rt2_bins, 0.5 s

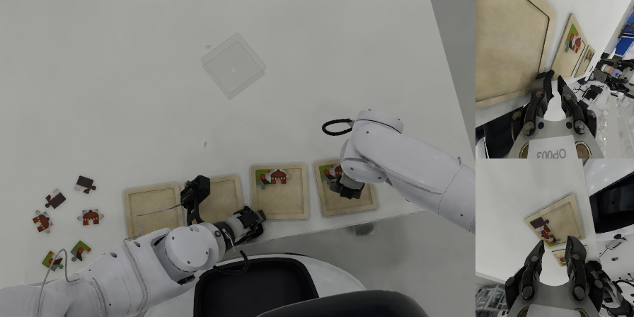R 387 -202 49, 2 -1 -100, -88 47 -2, 41. L 348 -20 16, 29 -65 -70, 29 -64 71, 6. Camera 131 59 1392, 24 -4 -97, -18 -98 0

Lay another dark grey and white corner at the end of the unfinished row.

0 118 82 123 129 128 102 162 128 128 128 128 128 128 238
